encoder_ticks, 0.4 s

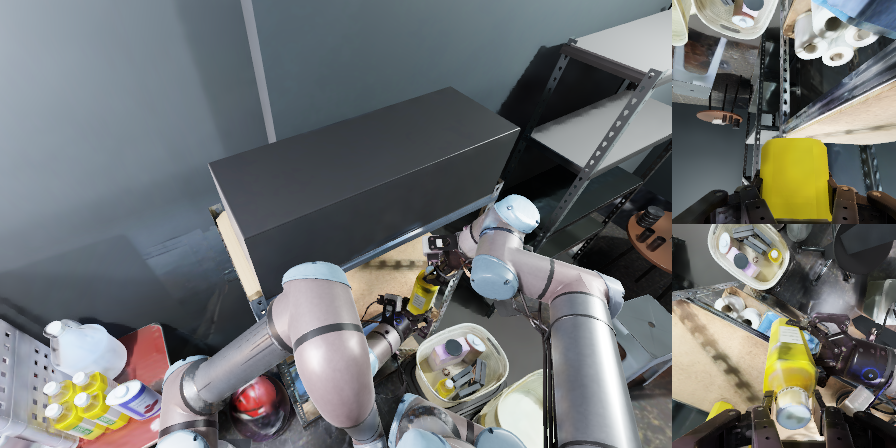R joints 65 -112 123 -103 -69 -82, 404 -241 246, 19 32 -93, -85 53 1, 39. L joints 13 -43 124 -239 -58 -12, 405 -242 81, 69 -65 -31, 69 73 0, 56. Camera -80 -4 989, 66 1 -75, -1 -100 -2
2784,777,3447,872,1268,1113,39,2195,1563,3454,-668,1388,1916,56

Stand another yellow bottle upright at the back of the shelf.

2684,747,3518,876,1400,1001,82,2195,1563,3454,-667,1388,1916,16
